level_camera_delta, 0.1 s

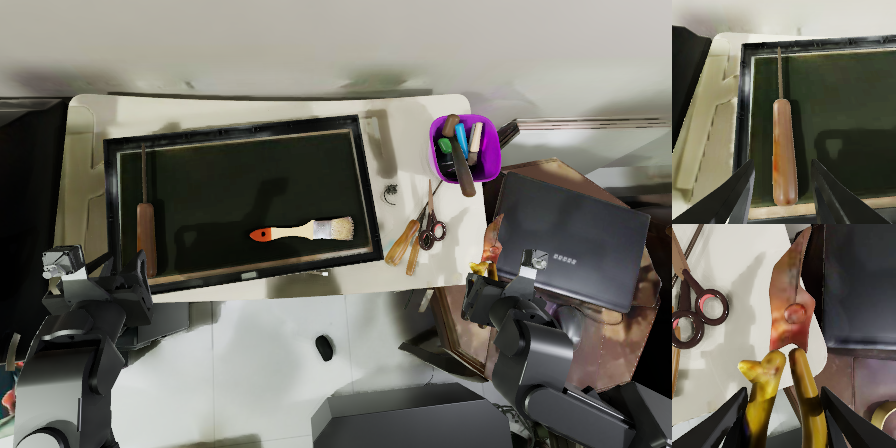R 322 601 18, 9 86 51, 97 4 -23, 52. L -246 517 46, -6 63 77, 100 0 8, 41. Camera 768, 9 98 19, 100 -10 0

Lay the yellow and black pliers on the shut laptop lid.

R500493503503499499492 L500500500500500500501
